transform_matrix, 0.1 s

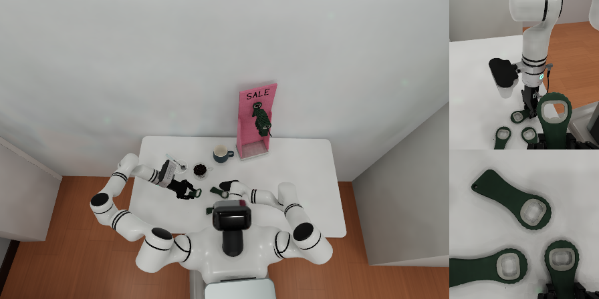R 236 -29 13, 2 -2 -100, 15 -99 2, 29. L 272 173 233, -19 -72 -66, -97 26 0, 29. Camera -107 21 1411, 46 0 -89, -3 -100 -1
right matrix: 0.989 0.146 0.018 0.236 0.146 -0.989 -0.016 -0.029 0.016 0.019 -1.000 0.013; gripper: 0.029
left matrix: -0.171 -0.967 -0.190 0.272 -0.641 0.255 -0.724 0.173 0.748 -0.002 -0.664 0.233; gripper: 0.029

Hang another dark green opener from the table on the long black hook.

right matrix: 0.989 0.146 0.017 0.237 0.146 -0.989 -0.017 -0.030 0.015 0.020 -1.000 0.013; gripper: 0.000
left matrix: -0.171 -0.967 -0.189 0.272 -0.642 0.255 -0.723 0.173 0.748 -0.002 -0.664 0.234; gripper: 0.000
